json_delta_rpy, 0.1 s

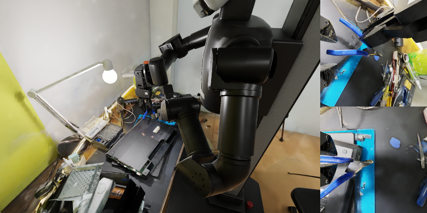R 379 -43 102, -6 0 -100, -100 -1 6, 12. L 299 -6 108, 50 -52 -69, -80 -58 -13, 37. Camera 85 662 717, 23 -76 -61, -96 -29 0

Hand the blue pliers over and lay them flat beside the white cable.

{"right": {"grip": 0.00}, "left": {"position": {"x": 1.8, "y": -1.8, "z": -1.5}, "grip": 0.39}}
